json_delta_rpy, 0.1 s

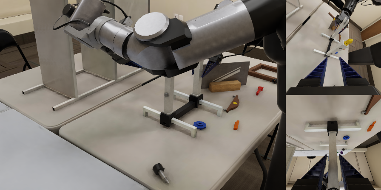R 382 -106 148, 1 67 -74, -100 0 -1, 43. L 419 165 261, -14 -78 -61, -86 -21 47, 43. Camera -206 912 640, 58 -68 -45, -76 -65 0

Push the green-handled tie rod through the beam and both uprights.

{"right": {"position": {"x": -0.4, "y": -5.5, "z": 6.2}, "grip": 0.42}, "left": {"grip": 0.41}}
